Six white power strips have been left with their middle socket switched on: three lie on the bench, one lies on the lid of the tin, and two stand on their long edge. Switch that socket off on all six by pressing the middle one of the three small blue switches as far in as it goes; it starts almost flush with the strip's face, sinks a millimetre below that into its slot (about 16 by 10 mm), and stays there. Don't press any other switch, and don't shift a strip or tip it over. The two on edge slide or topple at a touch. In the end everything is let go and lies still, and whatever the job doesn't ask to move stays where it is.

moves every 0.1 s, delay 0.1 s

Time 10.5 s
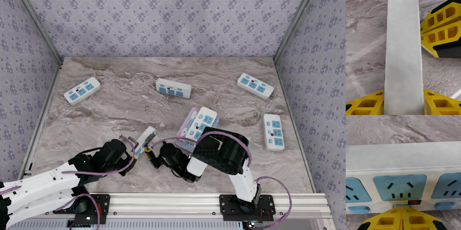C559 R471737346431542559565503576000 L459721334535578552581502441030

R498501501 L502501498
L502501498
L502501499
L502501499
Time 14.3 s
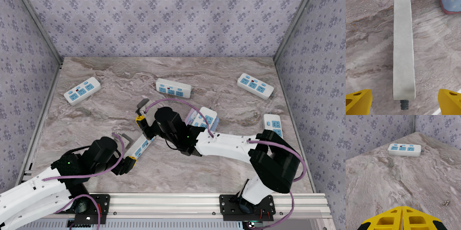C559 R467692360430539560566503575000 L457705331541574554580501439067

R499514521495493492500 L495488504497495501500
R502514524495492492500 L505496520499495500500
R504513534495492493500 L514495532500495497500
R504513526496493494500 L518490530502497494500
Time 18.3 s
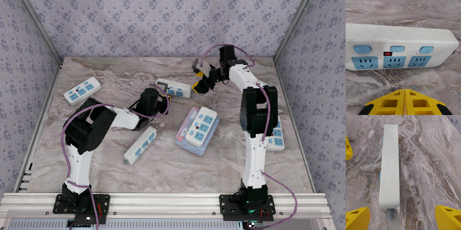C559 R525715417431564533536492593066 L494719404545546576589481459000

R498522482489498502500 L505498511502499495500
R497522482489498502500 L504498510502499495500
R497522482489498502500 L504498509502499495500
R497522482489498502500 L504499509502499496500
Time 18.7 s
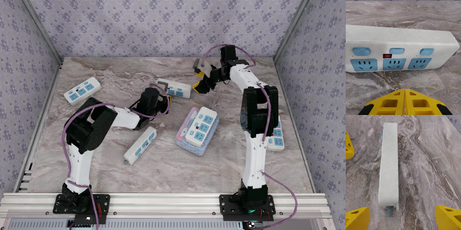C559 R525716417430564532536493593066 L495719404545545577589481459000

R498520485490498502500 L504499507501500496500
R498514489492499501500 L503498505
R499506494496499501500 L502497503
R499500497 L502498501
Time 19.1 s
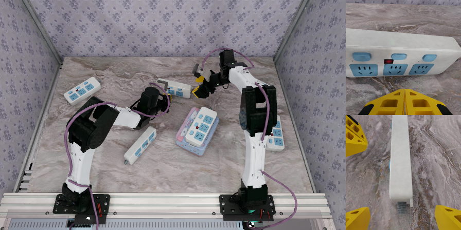C559 R525721412429566525535502594066 L495719407545543578589478460000

R499498500 L502500499
L501502498
L501502498
L500502499
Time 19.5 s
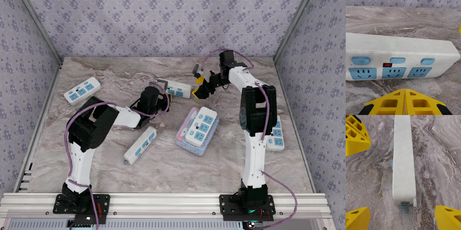C559 R525721412428565524534502594066 L495718407546542578589478460000

L500502499
L500502499
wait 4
R498502502 L500502501
R495506503 L501502503
R489512505 L502503506
R485518507 L503502509
R486517507 L501501507
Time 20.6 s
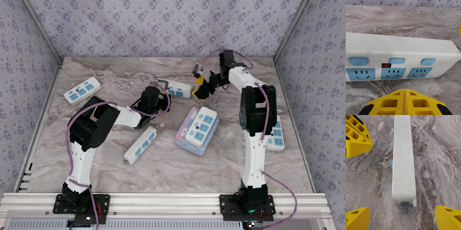C559 R524723412428565524534503594066 L496719408547542578589478459000

R485517508 L500502506
R487514509 L499503505
R488514510 L499504506
R490513509 L499504505
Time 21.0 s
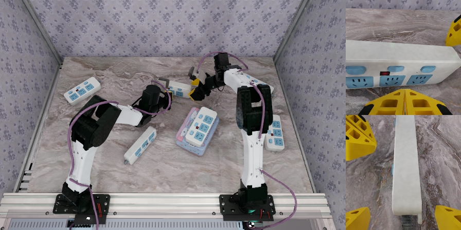C559 R519726413427565523533503594066 L497718410547541578588477459000

R491512509501502498500 L498504504
R492510509502502498500 L498505503498500502500
R492510510502503498500 L498506503498500503500
R493507511503503498500 L498507502498500503500
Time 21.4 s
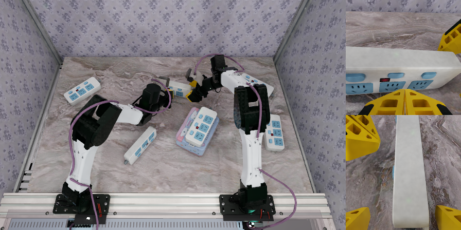C559 R517729412427565521532505595066 L498718411547540579588477459000

R493506511503503498500 L498507502497500503500
R494507511503503498500 L497507501497500503500
R495506511503503499500 L497507501497500503500
R497505510503502499500 L497507500497500503500
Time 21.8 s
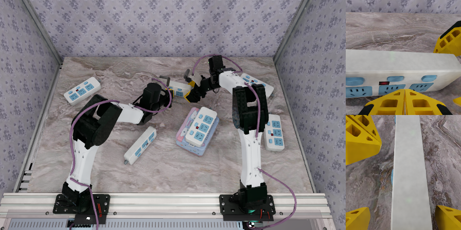C559 R516730413428565522533505594066 L498718412547540579588477459000

R498503510503502498500 L497508500497500503500
R498503509503502498500 L497508499498500503500
R498502509503502498500 L497508499498500503500
R498502509503502498500 L497506499498500502500
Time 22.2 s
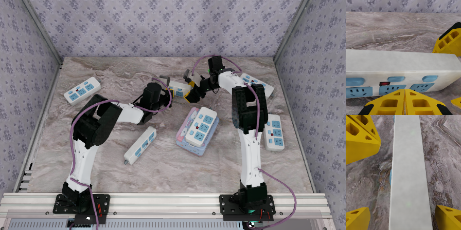C559 R515731413428565522533504594066 L498718412547541578588477459000

R498501508503502499500 L497505499
R499499507 L498502500
R499497506
R500498504
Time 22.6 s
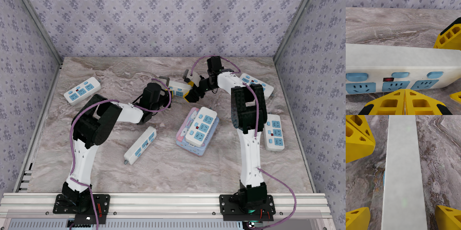C559 R515732415429566524534502594066 L497720412546543578589478460000

R500498502
hold
hold
hold
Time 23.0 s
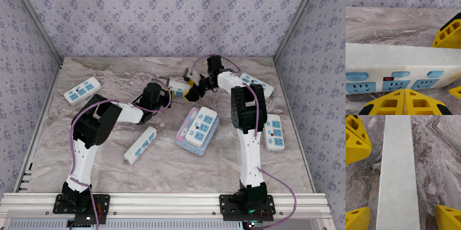C559 R515731416429566525535501594066 L497720412546543578589478460000

R500500498499500500478 L501500501
R500500498499500500478 L501500502
R500500498499500500476 L502500504
R500500498499500500487 L502499506
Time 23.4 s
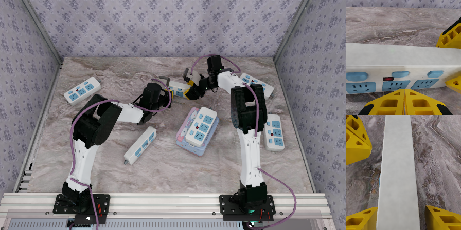C559 R515731416429566525535501594039 L497720412546543578589478460000

R500500498499500500481 L502499507
R500500498500500500487 L501500507
R500500498500500500491 L501501506
R500500498499500500491 L501502505
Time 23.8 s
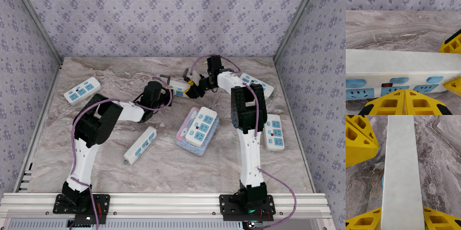C559 R515731416429566525535501594029 L498719414546542578589478459000

R500501498499500500491 L501502505
R500501497 L501501504
R500502497 L500501504
R500502497 L500500504
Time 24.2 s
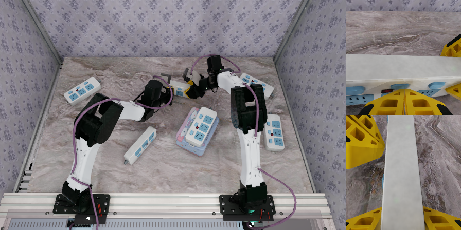C559 R515731416429566525535501594029 L498719416546542578589478459000

R500502497 L499501503
R500502497 L499501502
R500502497 L499501501
R500502497
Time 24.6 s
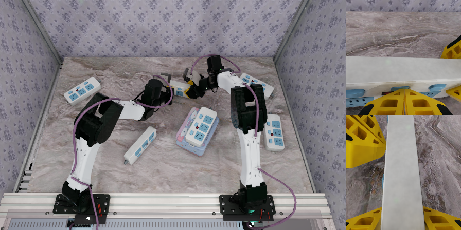C559 R515731416429566525535501594029 L498719416546543578589478459000

R500502497
R500502497
R500502497
R500502497
R500502497
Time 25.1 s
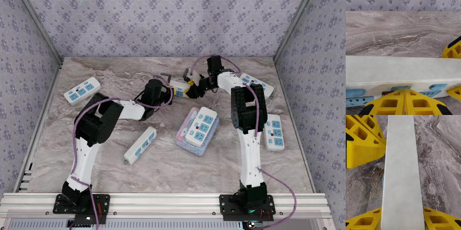C559 R515731416429565526535501594029 L498719416546543578589478459000

R500502497
R500502497
R500502497
R500502497
R500502497 L499502499
R500502497 L497504497
R500501498 L497503496
L497503495
L497503495
L497503496
L498503497
L498503498
L499502499
L499502500
L499501501
L500501502
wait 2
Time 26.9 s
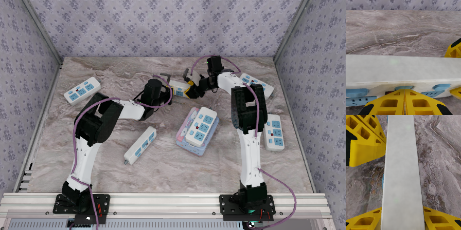C559 R515731416429565526535501594029 L498720417546543578589478460000

L501498501
L501497501
L501497501
L501497501
L501497501
L501497501
L501497501
L501498501
L501498501
L501497501
L501498501
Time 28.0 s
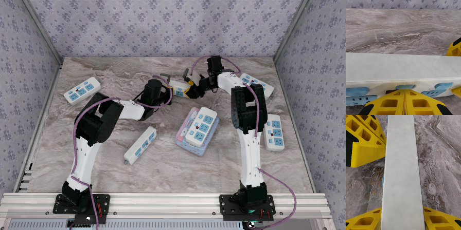C559 R515731416429565526535501594029 L498720417546544577589478460000

R501500502 L499495493
R501499505 L496492484
R501499506 L494485471500502503500
R500500506 L492478459499505507500
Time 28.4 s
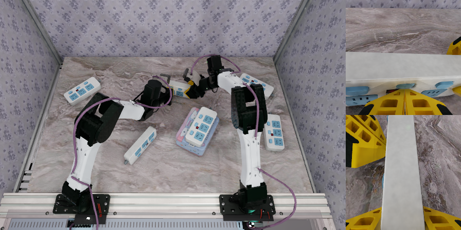C559 R515731415429567524535503594029 L496723414546545576589478460000

R500500508503500501490 L493468463500506507500
R501501509504500501490 L502463461500510510500
R501501510505500501490 L506471457497513515500
R501500510505500501490 L511485449493515521500
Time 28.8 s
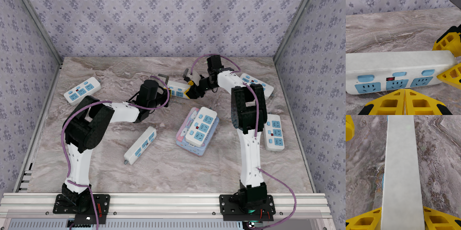C559 R515731414429567523535505594029 L496710407548546575587485453000

R501500510505500501490 L514493445491517523500
R501500510505500500490 L517493446491518524500
R501500508504500500490 L517487449492517524500
R502500508504501500518 L516481451493517523500
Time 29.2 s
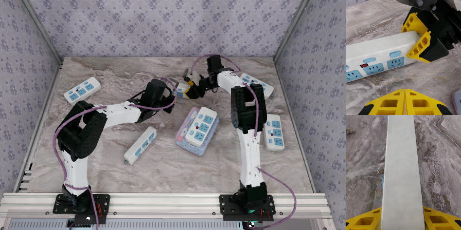C559 R515731415428566523534505594029 L504708395549560563579499439000

R502500507503501500518 L514479450493517523500
R501499507503501500533 L511481450493516524500
R500492506504501500521 L508484450493515525500
R499484506505500500511 L506488449493515526500
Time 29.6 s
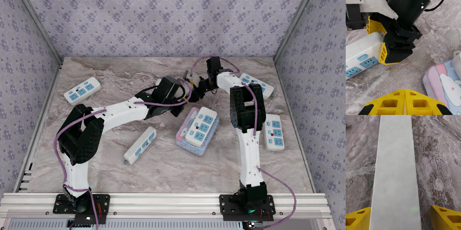C559 R515734415429567522534505594066 L514700385548571552566510426000

R500480505504500501500 L505493448493515527500
R500467503 L504503448492515528500
R499453503 L502513449491514529500
R500441501502501500500 L496523456491511528500
